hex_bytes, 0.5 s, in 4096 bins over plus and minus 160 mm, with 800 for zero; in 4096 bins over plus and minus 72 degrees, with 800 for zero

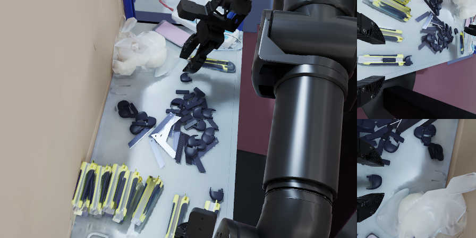R 23 1028 920, -49 87 -8, -15 0 99, 50. L 57 994 382, 20 68 71, 96 1 -27, 60. Camera 1107, 0 82 57, 100 0 0

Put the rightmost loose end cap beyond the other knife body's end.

8068118008008008008678008008008008008006D7
